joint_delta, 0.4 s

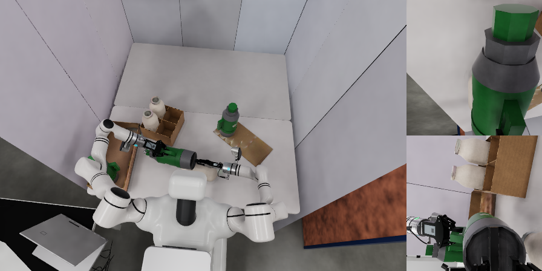R joints 16 110 -100 -56 -66 -70 149, 317 -11 174, 20 95 -23, 11 -26 -96, 31. L joints -34 -85 94 47 -103 -92 -70, 342 157 205, -4 -79 -61, 97 -16 15, 16. Camera -128 -49 1354, 46 2 -89, 9 -100 2

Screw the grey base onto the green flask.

R520528492509487530499499 L500500500500500500500484
